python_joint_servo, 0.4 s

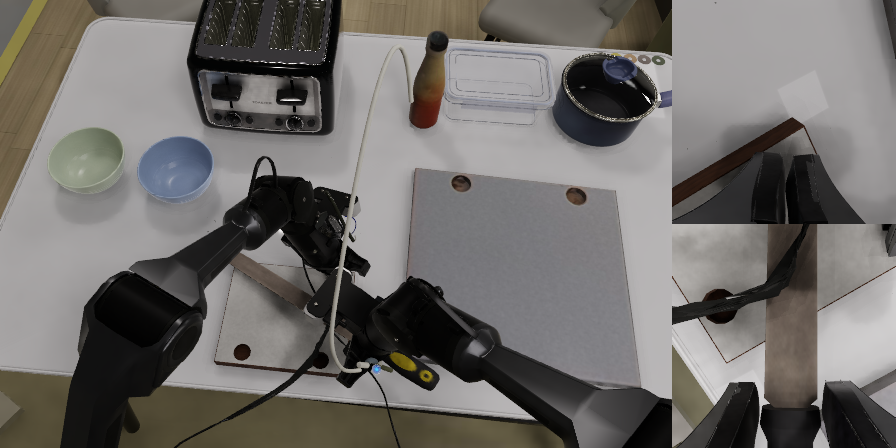R joints 42 101 -65 -1 44 -11, 260 -27 93, 17 17 -97, 85 -53 6, 30. L joints -31 130 -98 -24 58 13, 386 16 36, -6 -35 -93, -47 -82 34, 0. Camera 6 3 866, 49 3 -87, 6 -100 0
right.servo_j([0.737, 1.756, -1.128, -0.024, 0.764, -0.194])
right.gripper.move(0.030)
left.servo_j([-0.536, 2.264, -1.718, -0.417, 1.018, 0.227])
left.gripper.move(0.000)

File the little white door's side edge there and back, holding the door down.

right.servo_j([0.749, 1.779, -1.071, -0.037, 0.690, -0.171])
right.gripper.move(0.000)
left.servo_j([-0.538, 2.268, -1.679, -0.438, 1.010, 0.239])
